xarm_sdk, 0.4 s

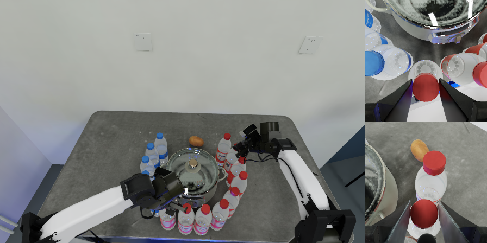R 432 -192 226, 52 47 -71, 66 -75 -1, 31. L 166 92 227, 32 -11 -94, -33 -94 0, 30. Camera -89 26 890, 70 3 -71, 6 -100 1
right.set_servo_cartesian([432.0, -192.3, 225.9, -179.0, -44.7, 40.7])
right.set_gripper_position(298)
left.set_servo_cartesian([166.3, 92.5, 227.5, -180.0, -19.9, -19.2])
left.set_gripper_position(289)

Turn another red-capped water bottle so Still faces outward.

right.set_servo_cartesian([437.1, -200.2, 225.7, -179.9, -44.8, 16.4])
right.set_gripper_position(244)
left.set_servo_cartesian([162.9, 87.7, 226.5, -180.8, -19.8, -47.7])
left.set_gripper_position(242)
